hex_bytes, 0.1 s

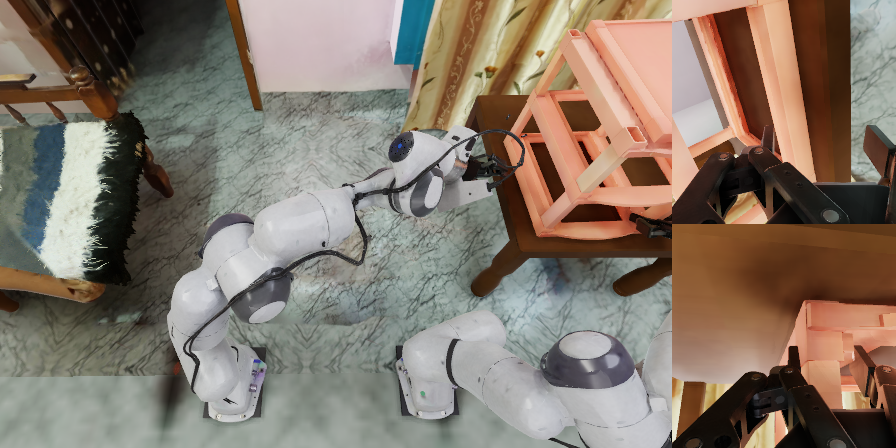R 795 806 475, -12 63 77, -99 0 -15, 42. L 403 760 565, 81 56 18, -59 79 16, 70. Camera 1232, -1 87 49, 100 1 0

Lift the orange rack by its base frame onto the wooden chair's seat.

8017F77E48087FD7FB24D800800800800800800341
